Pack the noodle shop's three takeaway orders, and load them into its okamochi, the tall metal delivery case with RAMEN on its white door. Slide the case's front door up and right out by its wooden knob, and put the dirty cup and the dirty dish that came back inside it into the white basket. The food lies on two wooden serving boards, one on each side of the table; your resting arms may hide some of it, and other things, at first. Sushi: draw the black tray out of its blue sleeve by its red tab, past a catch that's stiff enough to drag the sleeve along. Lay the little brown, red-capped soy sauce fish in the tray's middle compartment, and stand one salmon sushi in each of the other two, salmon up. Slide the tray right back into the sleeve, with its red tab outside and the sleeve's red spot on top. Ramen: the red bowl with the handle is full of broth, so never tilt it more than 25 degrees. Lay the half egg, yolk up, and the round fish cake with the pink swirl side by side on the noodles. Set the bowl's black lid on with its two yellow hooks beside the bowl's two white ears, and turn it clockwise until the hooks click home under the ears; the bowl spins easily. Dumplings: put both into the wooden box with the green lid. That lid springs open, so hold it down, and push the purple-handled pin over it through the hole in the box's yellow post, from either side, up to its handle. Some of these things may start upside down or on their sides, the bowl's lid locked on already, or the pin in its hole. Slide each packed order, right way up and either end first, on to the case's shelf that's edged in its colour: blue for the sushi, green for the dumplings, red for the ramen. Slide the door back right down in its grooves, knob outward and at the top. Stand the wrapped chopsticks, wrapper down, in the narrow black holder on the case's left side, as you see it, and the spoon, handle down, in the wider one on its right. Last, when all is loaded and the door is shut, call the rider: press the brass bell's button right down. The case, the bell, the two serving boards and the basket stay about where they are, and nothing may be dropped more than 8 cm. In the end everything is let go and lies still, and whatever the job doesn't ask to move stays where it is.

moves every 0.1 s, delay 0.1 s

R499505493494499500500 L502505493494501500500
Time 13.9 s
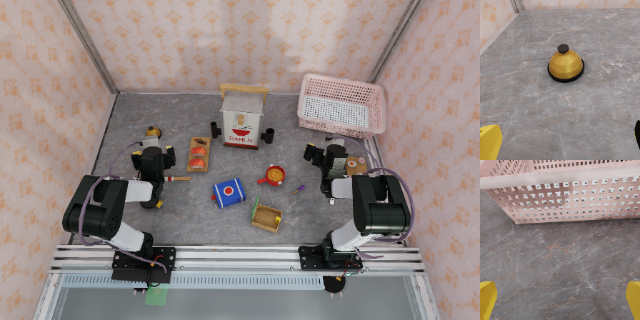C560 R583717387514544589597511480093 L420716385471542586596509528093

R498510486488498500500 L503510486487503500500
R496498478485497499500 L506497479483505500500
R495480475484496499500 L509479476482506499500
R493458473484495499500 L514456475482508498500
R492447471483493499500 L518447473481511497500
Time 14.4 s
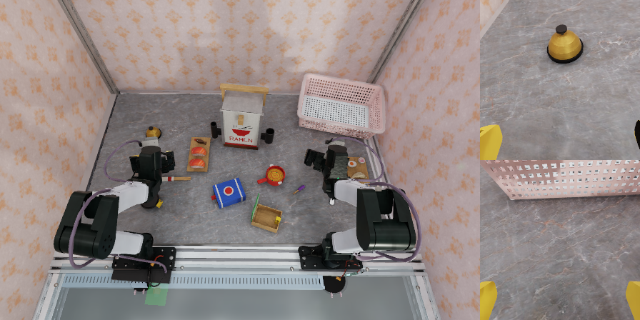C560 R582713380512556582598508480093 L421710379475554581597512522093

R490449460479491499500 L522452466477513496500
R489457450474490498500 L524462459474515496500
R488465442471489498500 L525471454471516496500
R487468439470489498500 L525474451471516497500
R486468437470488498500 L524472450471516497500
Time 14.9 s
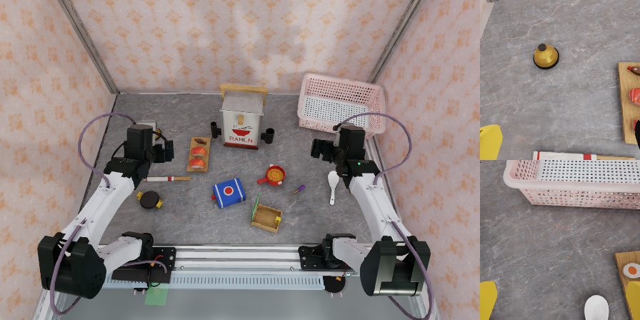C560 R579689369507570571599504487093 L430688371491570571600508505093

R486465436470488498500 L524470450472516497500
R487463441473489498500 L523469453474516497500
R487465446475489499500 L523471455474516497500
R489474459480491499500 L520474465480514497500
R491479470486493499500 L516475474486511498500
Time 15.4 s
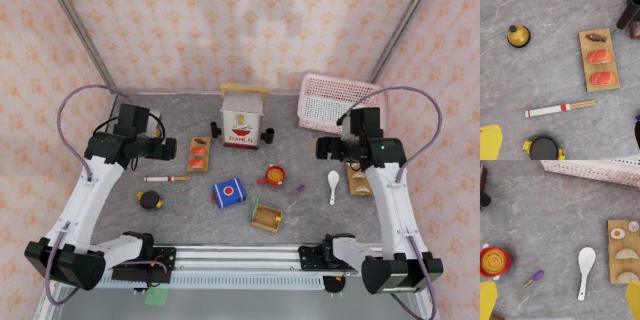C560 R575670355501584554600501497093 L439671360506584554599502486093

R493490478490494499500 L510487480490508499500
R495496483493496500500 L505496484492505500500
R496500487495497500500 L502501487494504501500
R497499490497497500500 L502500490496503501500
R497498493498497500500 L502498493497503500500
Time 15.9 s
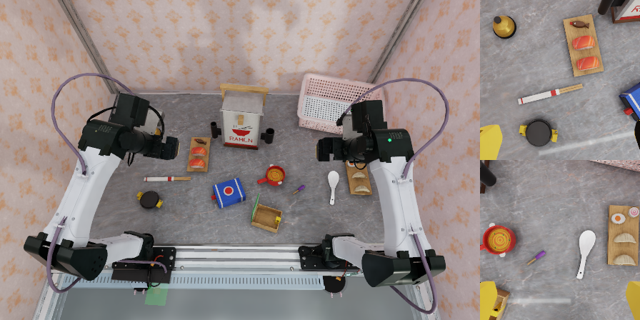C560 R574668351500588548600500500093 L441668357509587548598500481093

R497497494498497500500 L502497494498502500500
R497497495 L502497495
R497497497 L501498497
R498499498 L501499498
hold
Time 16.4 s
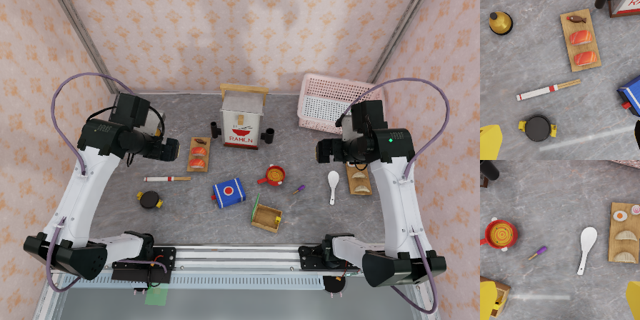C560 R573667349499589546600500502093 L441668355510588546598500480093

hold
hold
hold
R503505502499501501460
R505510503497502501460
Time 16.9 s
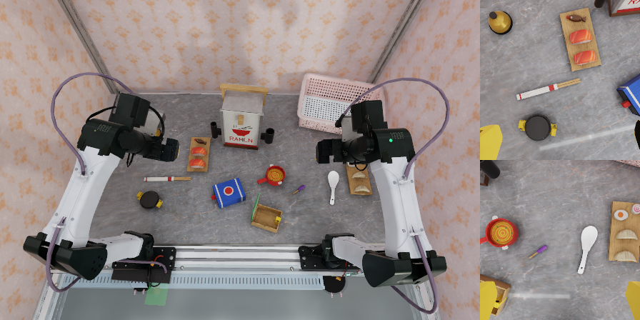C560 R573667349499589546600500503074 L441668355510588546598500479093

R510524504492503501460
R514537505488505501480
R514539504487505501489
R514542505487505501500
R515542507488505501500
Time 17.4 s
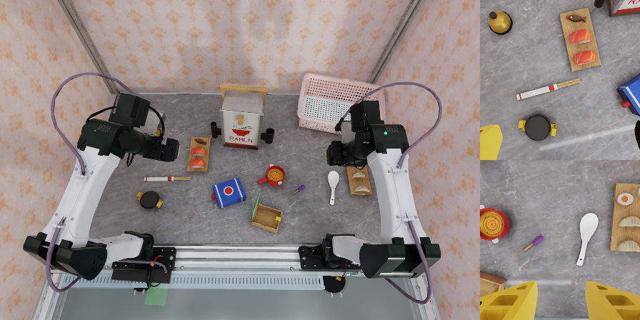C560 R576677350499594533600502499034 L441668355510588546598500479093

R517545507487506501500
R518547507486506501500
R518547507486507501500
R518547506486507501500
R518548505486507501500
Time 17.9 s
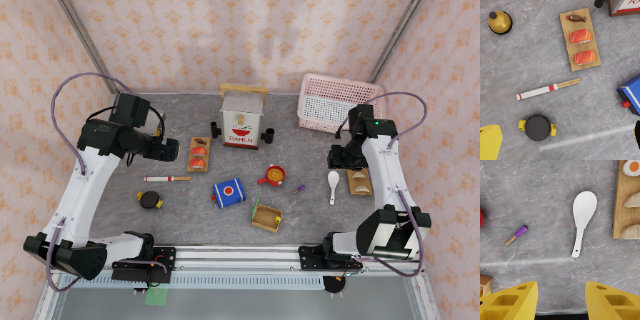C560 R582693351499599513600502491034 L441668355510588546598500479093

R519549504486507501500
R519549503485507500500
R517547501486506500500
R515543499488505500500
R513537496490505500500
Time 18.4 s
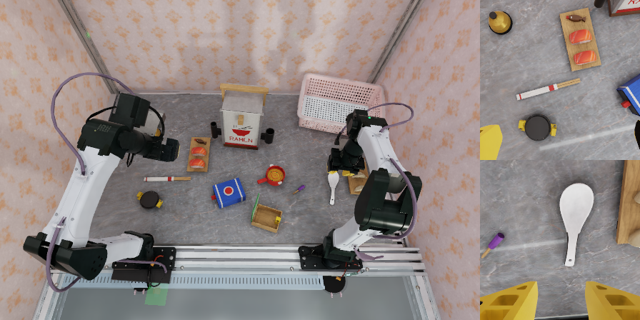C560 R587710355497600495599502484034 L441668355510588546598500479093

R512531495492504499500
R510526494493504499500
R508523490494503499500
R507521488494503499500
R506520486494503499500
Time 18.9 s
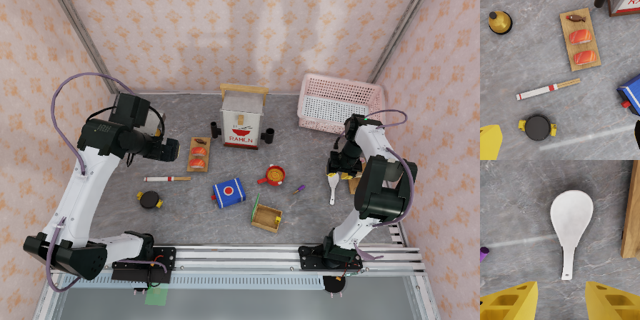C560 R589717355496599490598502482034 L441668355510588546598500479093

R506519486494503499500
R506519486494503499500
R506518486494503499500
R506517486494502499500
R505514487494502499500
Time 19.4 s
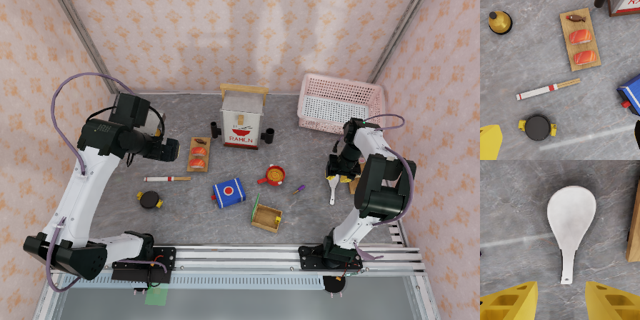C560 R589720354496599489598502481034 L441668355510588546598500479093

R506512487495502499500
R506510488495502499500
R506510488495502499500
R505510488495502499500
R505510488495502499500
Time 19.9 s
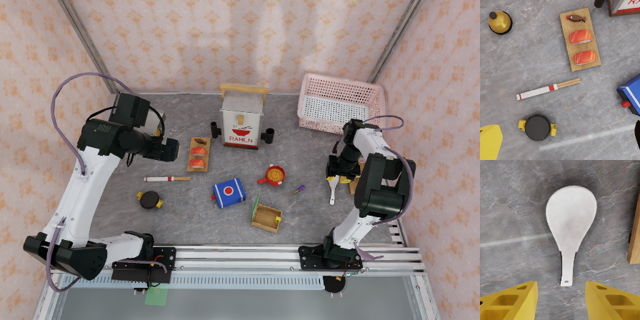C560 R589721354495599488598502481034 L441668355510588546598500479093

R504508489495502499500
R504505493497501499500
R503502497
R502500498
hold
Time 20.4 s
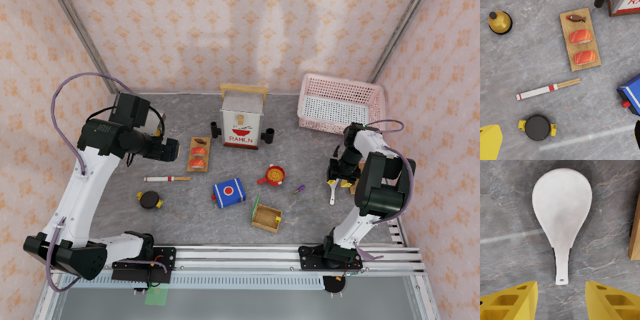C560 R590723351496599484598501479034 L441668355510588546598500479093

hold
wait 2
R500507501501500500500
R500513504503500499500
R500518502
R500519503
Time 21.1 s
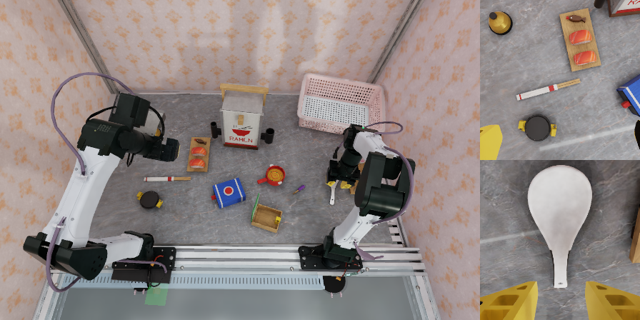C560 R590726350496599485598501479034 L441668355510588546598500479093

R500517503502500499500
R500512504
R499509503501499500500
R499508502
R498509500
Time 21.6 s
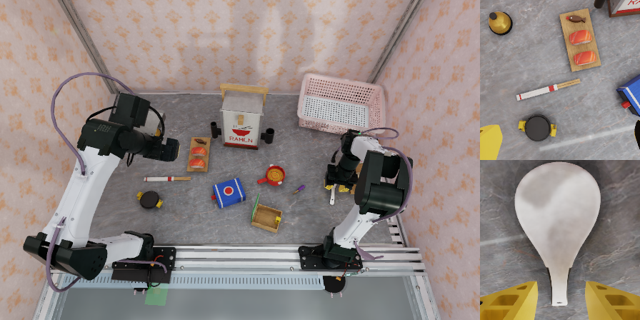C560 R590731350497599485598500480034 L441668355510588546598500479093

R498509498499500500500
R498508498
R498506500
R498504501
R499502502
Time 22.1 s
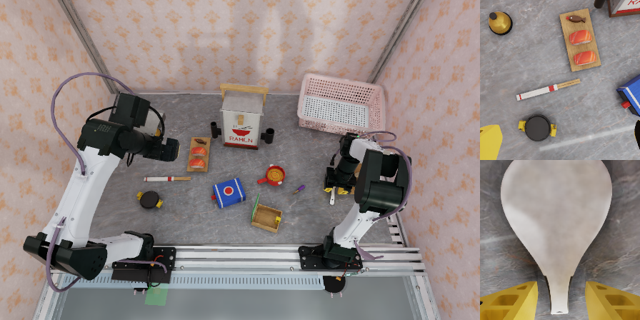C560 R590734349496599484598500480034 L441668355510588546598500479093

R499501502
R498501501
R498501501
hold
hold
R499500500500500500494
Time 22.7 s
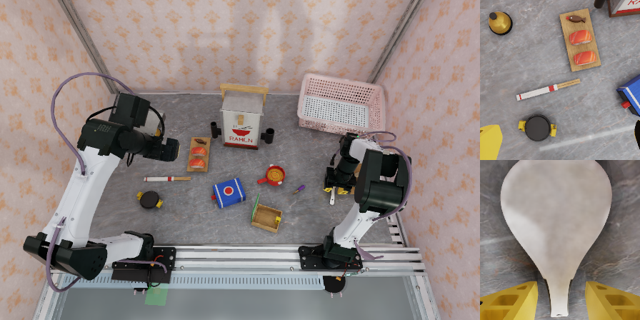C560 R590734349496599484598500480034 L441668355510588546598500479093

R499500500500500500494
R499500500500500500488
R499500500500500500488
R499500500500500500488
R500500500500500500490
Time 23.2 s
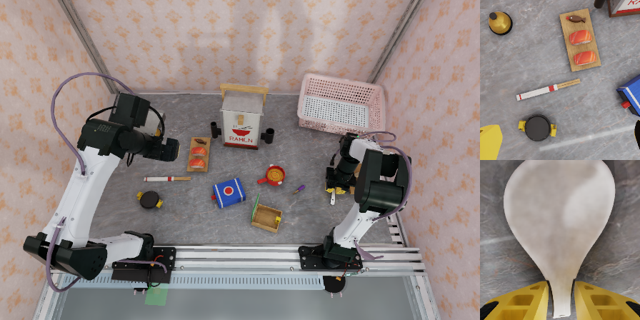C560 R590734349496599484598500480017 L441668355510588546598500479093

R499500500500500500491
R499500500500500500494
R500500500500500500494
R499493497498500501504
R498486493497500501500
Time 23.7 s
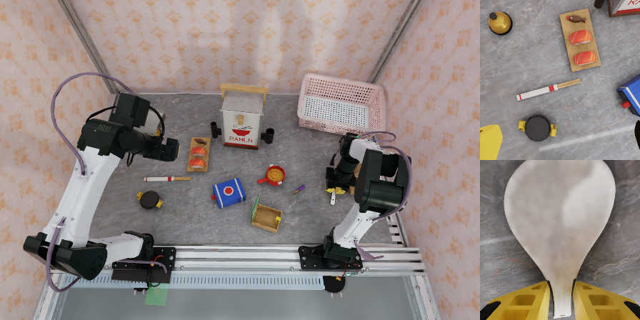C560 R590734349497599484598500479017 L441668355510588546598500479093

R498476495497500502500
R497466496498499502500
R490461509505494506500
R482460518512489509500
R474463522516484512500
R469466523517481514500
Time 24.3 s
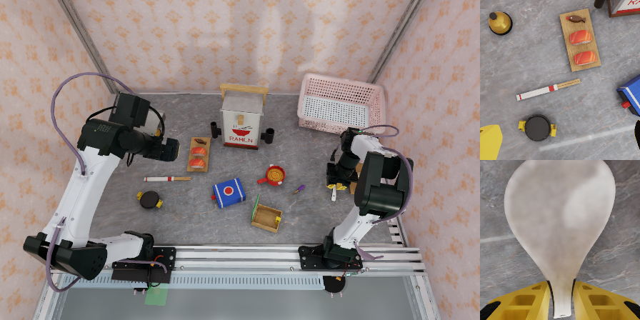C560 R587727352494599489599504486017 L441668355510588546598500479093

R468468524518480515500
R468468527519480515500
R468467530521480515500
R468466534523479515500
R467465537525479516500
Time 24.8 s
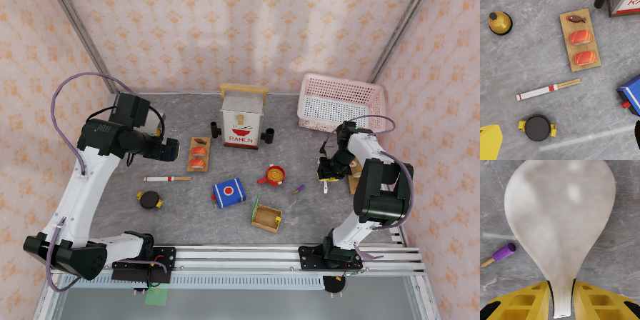C560 R577721357481598499598519508017 L441668355510588546598500479093

R467464538526479516500
R467463538526479516500
R467462538527479516500
R466460538528479516500
R466459538528478516500
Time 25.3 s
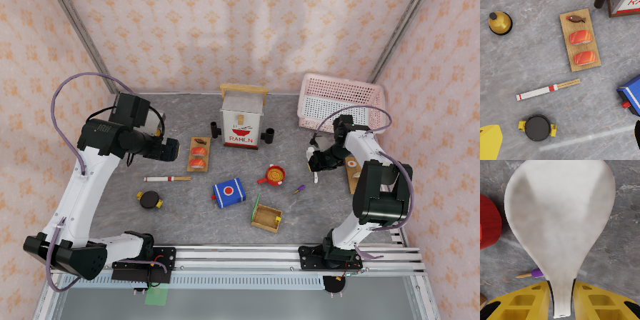C560 R567716365465593511590530533017 L441668355510588546598500479093

R465458538528478517500
R465457538528478517500
R465460536527478517500
R465462535526478517500
R465464534526478517500
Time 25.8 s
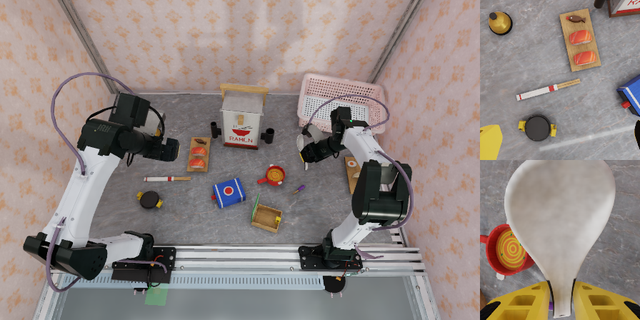C560 R557708374448583521575532558017 L441668355510588546598500479093

R465464534526478517500
R465463533526477518500
R465461533526477518500
R465461532526477518500
R465460530527478518500
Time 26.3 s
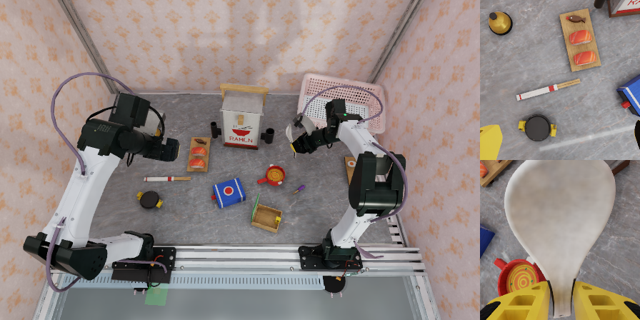C560 R548703383432570522555529578017 L441668355510588546598500479093

R465460529527478518500
R466460527526478519500
R467459527526477519500
R468459526526478519500
R476464518521483516500
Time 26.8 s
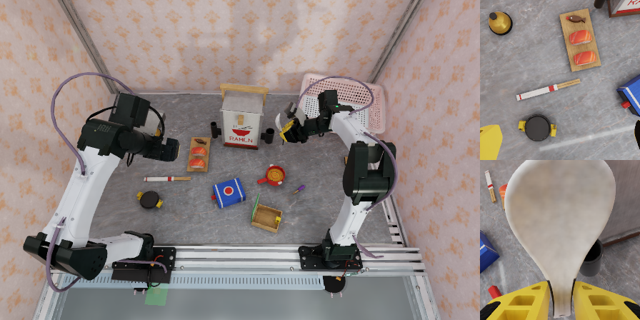C560 R537697393418554518533519593017 L441668355510588546598500479093

R478467515520484514500
R480469515519486513500
R480470517518486513500
R482473514516487512500
R486479510513490511500
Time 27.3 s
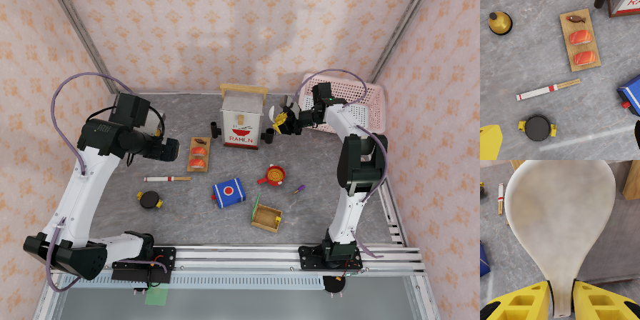C560 R531693398412545514520508598017 L441668355510588546598500479093

R490483505510493509500
R492487503508494508500
R493490504508495507500
R494493504507495507500
R494494504507495507500
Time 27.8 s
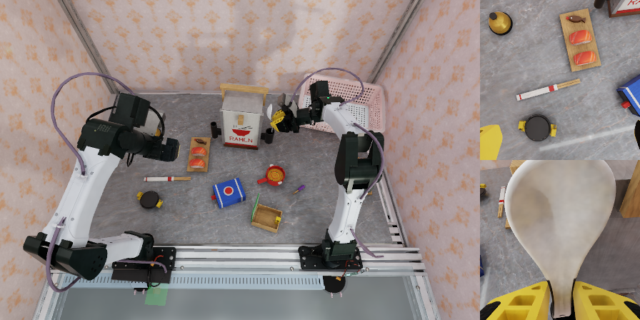C560 R530694399411543513517505598017 L441668355510588546598500479093

R494493503506495507500
R494490502506495507500
R494488501506495507500
R494487501506495507500
R494487501506495507500
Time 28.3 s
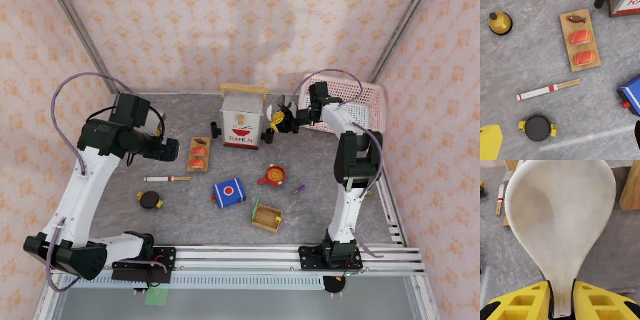C560 R530695400411543513517505598017 L441668355510588546598500479093

R494487501506496507500
R495487501506496506500
R496489501505497505500
R498492501503498503500
R499494501
